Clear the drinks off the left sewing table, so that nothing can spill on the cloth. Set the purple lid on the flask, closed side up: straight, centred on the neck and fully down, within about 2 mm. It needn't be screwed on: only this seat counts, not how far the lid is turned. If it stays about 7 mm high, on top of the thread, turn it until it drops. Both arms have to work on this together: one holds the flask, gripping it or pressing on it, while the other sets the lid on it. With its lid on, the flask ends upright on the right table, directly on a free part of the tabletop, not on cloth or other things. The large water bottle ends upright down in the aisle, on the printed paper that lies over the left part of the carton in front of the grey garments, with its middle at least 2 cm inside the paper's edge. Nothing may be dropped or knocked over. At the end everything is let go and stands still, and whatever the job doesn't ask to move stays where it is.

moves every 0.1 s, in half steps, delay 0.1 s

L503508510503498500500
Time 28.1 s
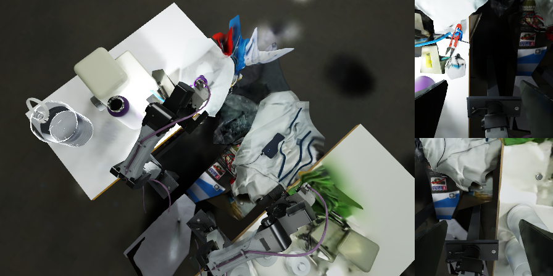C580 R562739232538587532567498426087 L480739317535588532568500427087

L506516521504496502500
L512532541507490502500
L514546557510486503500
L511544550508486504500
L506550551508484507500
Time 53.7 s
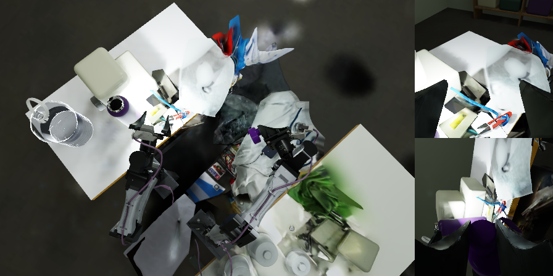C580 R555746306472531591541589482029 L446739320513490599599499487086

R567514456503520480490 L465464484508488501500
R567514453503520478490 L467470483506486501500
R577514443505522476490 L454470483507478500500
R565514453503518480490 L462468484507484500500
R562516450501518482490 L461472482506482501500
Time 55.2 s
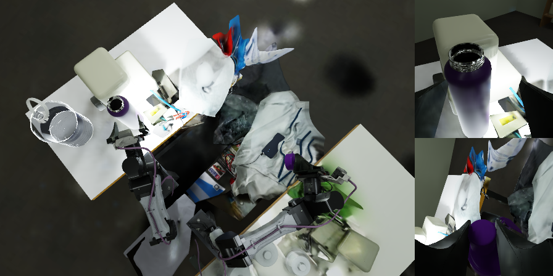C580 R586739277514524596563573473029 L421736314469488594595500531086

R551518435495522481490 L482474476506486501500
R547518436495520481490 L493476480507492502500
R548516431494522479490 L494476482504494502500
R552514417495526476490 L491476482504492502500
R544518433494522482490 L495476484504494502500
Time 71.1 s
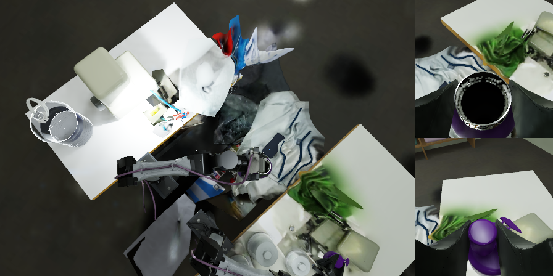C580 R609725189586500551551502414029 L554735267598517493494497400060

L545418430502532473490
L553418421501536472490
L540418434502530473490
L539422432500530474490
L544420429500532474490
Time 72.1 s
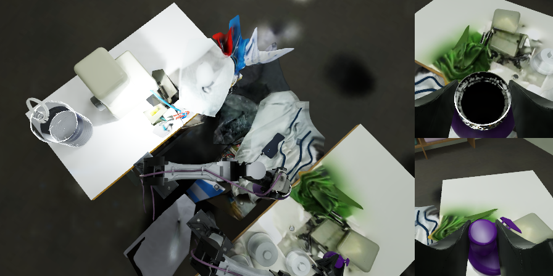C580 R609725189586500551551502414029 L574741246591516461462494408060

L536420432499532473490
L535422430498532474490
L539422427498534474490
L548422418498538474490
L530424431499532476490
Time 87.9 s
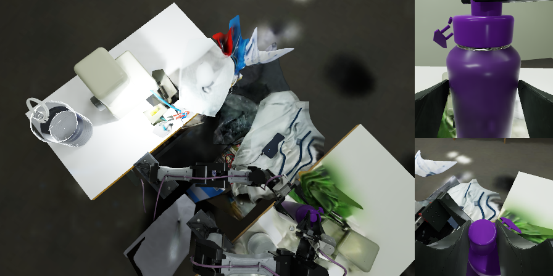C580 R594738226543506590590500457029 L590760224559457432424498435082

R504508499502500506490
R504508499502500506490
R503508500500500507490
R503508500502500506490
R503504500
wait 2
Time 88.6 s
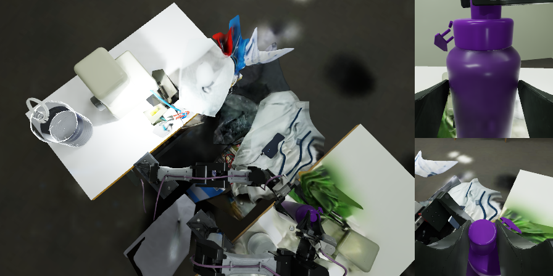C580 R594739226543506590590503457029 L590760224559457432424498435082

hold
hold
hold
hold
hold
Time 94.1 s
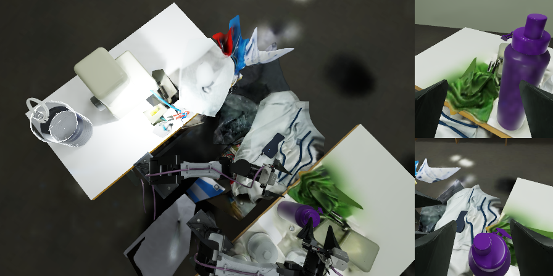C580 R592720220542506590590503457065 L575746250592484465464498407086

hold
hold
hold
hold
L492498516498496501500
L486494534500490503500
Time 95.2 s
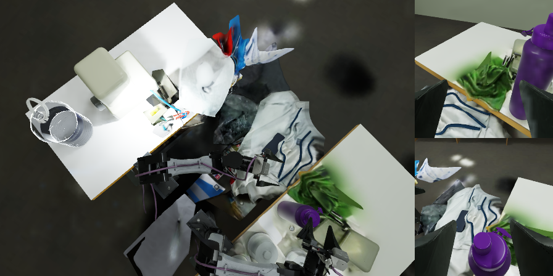C580 R592720220542506591591503458065 L568743263596488476475498403086

L468494560501478504500
L459490575500472507500
L471484558501478502500
L469480554501478502500
L462490559499476506500
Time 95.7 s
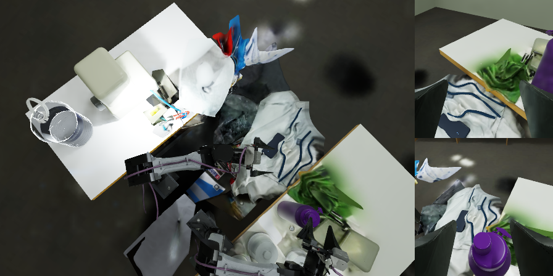C580 R592720220542506591591503458065 L560740274599491489489498401086

L452490569500472507500
L464484555501478502500
L462484552501476502500
L456492554499474506500
L448492563500470507500
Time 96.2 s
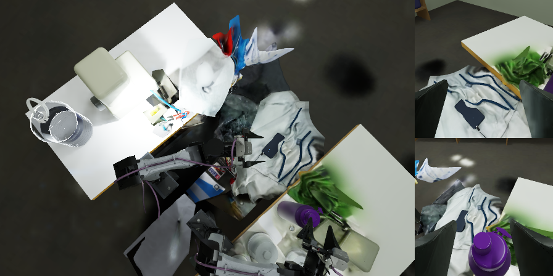C580 R592720220542506591591503458065 L549737286600496506506498400086

L462486552500476503500
L461486550500476503500
L453492554499474506500
L442486560500470507500
L457484546501476504500
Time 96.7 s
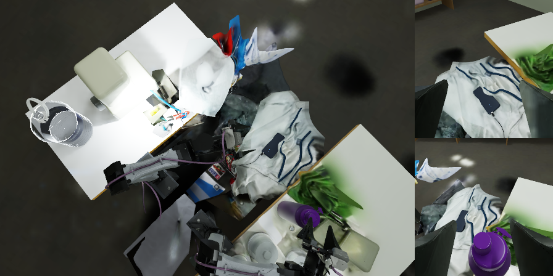C580 R592720220542506591591503458065 L539734296598500521521498402086

L462486552501476502500
L459486562500474503500
L451482571500470503500
L465476552500478500500
L466470554502478499500
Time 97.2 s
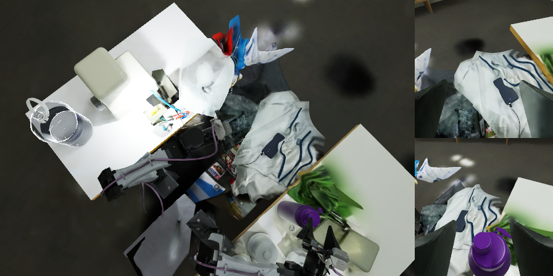C580 R592720220542506591591503458065 L528734307592505538538499407086

L462466559502478499500
L452462569502474499500
L465460552503480498500
L462460549503480498500
L456464554502478499500
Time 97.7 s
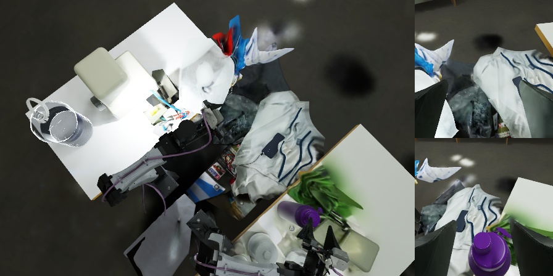C580 R592720220542506591591503458065 L519732318586508551551499414086

L445462563502472499500
L460462546503480498500
L456462544503480498500
L448464547502476499500
L437462553502472499500
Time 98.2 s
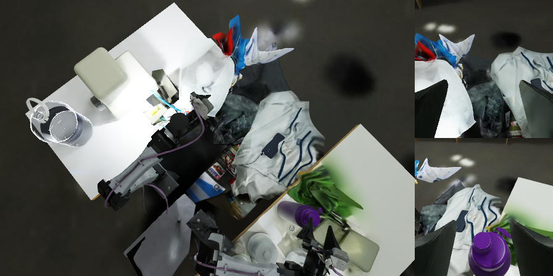C580 R592720220542506591591503458065 L506730329575512565566499425086

L453462541503480498500
L449462539503478498500
L442464540502476499500
L431462545502472499500
L448462535503480498500
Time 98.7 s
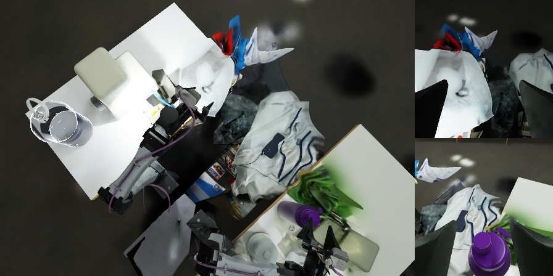C580 R592720220542506591591503458065 L494728336564514576576499436086

L446464531503480498500
L438466530500476500500
L426464535500472500500
L448462527503480498500
L443464524503478498500
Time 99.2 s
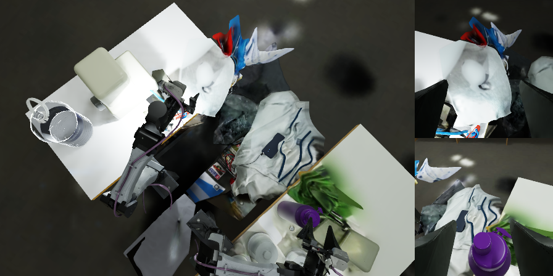C580 R592720220542506591591503458065 L480725342550516585586499450086

L434468523500476500500
L420464524500472500500
L442462520504478499500
L441464515504478499500
L431468512500476500500
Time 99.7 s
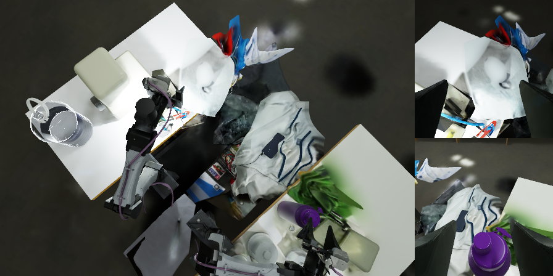C580 R592720220542506591591503458065 L466723345535519592593499465086

L417466513500470500500
L441464512503478500500
L440466508503478500500
L430468504500474500500
L417468503500470500500
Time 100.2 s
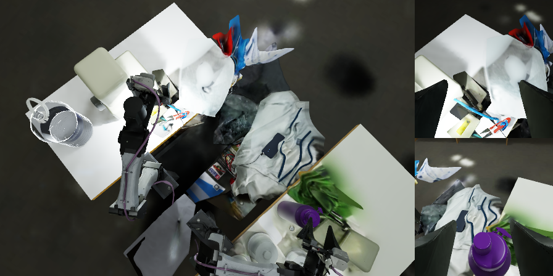C580 R592720220542506591591503458065 L451720346518522596598499481086

L442468504503478500500
L442470500500476500500
L432472494498474501500
L417466493500468500500
L442472500500478500500
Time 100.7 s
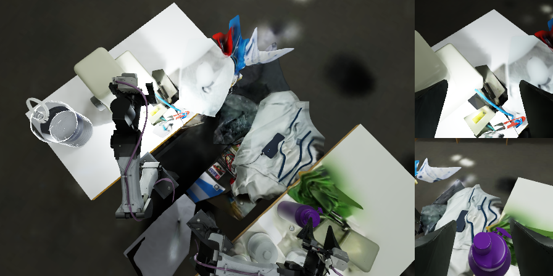C580 R592720220542506591591503458065 L436717343500524597600499500086

L442476497500476500500
L433478491497474500500
L422476487497468500500
L415474492495464504500
L412478497493462508500
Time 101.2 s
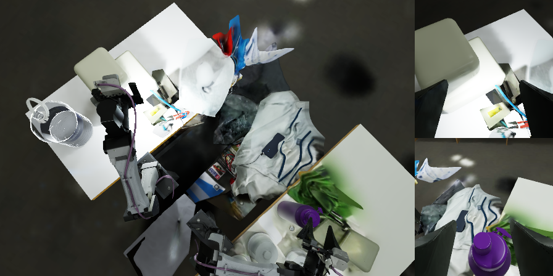C580 R592720220542506591591503458065 L422714339481527595598500519086

L431482502493470508500
L429492512490468513500
L422498520485464517500
L406500519481456522500
L398502515478452524500
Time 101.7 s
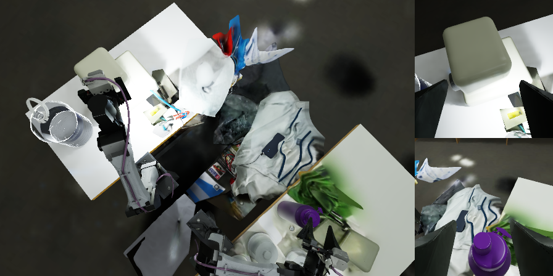C580 R592720220542506591591503458065 L408713339460531586592508539086

L393504509475450524500
L390494499478450524500
L422490497486464518500
L422494494484464515500
L417494493482462516500
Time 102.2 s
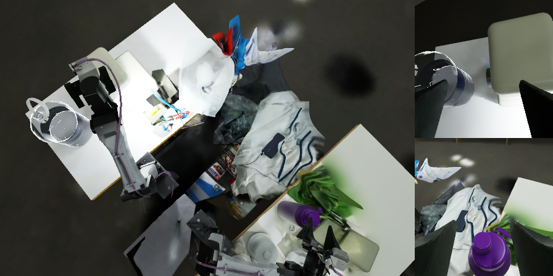C580 R592720220542506591591503458065 L391715340436536567576526559086

L429494496485468514500
L427500493483468513500
L419496489481466515500
L430494491484470512500
L427500488481468512500
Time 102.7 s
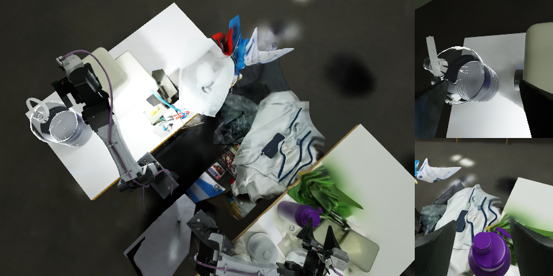C580 R592720220542506591591503458065 L376716337420537546559540570086

L425500485481466512500
L431496485483468511500
L438500485482472509500
L445498487485476509500
L447496487486478508500
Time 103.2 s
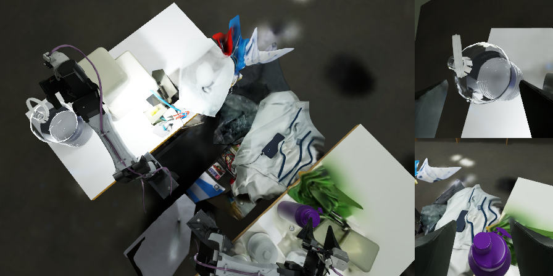C580 R592720220542506591591503458065 L365716334412537529546550573086

L455498491488480507500
L462500494491482505500
L470500498494486505500
L474500500495488504500
L476498501495490504500
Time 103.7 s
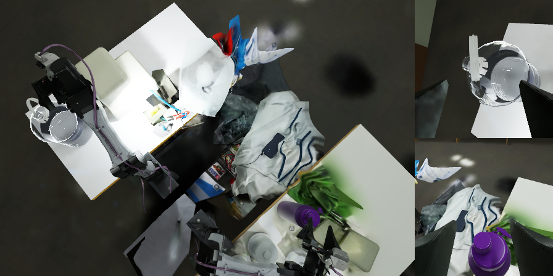C580 R592720220542506591591503458065 L359716331409537518537556574086

L473500501495488504500
L473502501494488505500
L474504502492490503500
L479502506495492504500
L483500508497494502500
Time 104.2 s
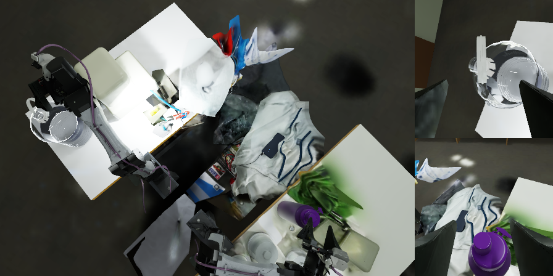C580 R592720220542506591591503458065 L356717329407536513533559574086

L487498510
L487498510
L489502509
L489502509
L490504507
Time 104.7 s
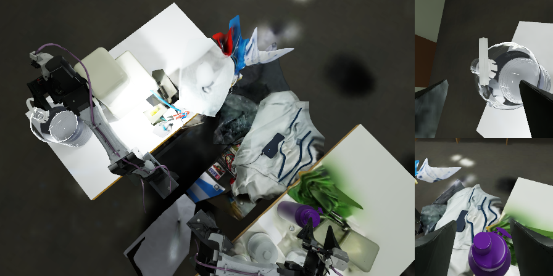C580 R592720220542506591591503458065 L355716329407535511532560573086

L494502505
hold
L500496500
hold
hold
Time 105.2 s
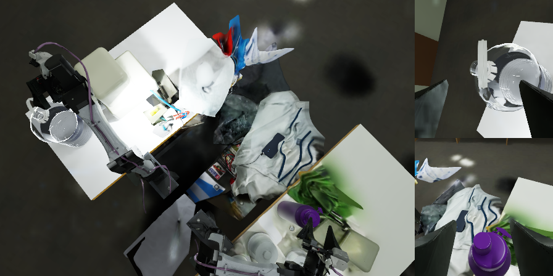C580 R592720220542506591591503458065 L354716330407535510530561573086

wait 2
L492504499503500500495
L483510498502500499495
L466520496500500500492
L459532499498504497492
L470538500494506495492
